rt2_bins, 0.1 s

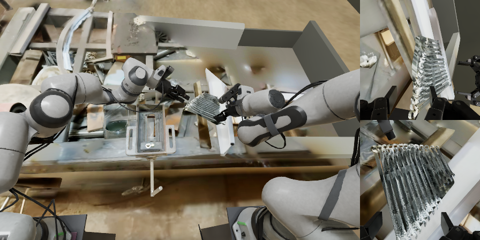R 510 -323 349, 41 26 -87, 65 -76 9, 88. L 614 -152 318, -25 -85 -46, -33 -37 87, 54. Camera -16 -14 1152, 51 -11 -85, -6 -99 9

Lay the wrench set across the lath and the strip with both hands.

0 130 126 136 128 128 128 1 129 130 138 128 128 127 45
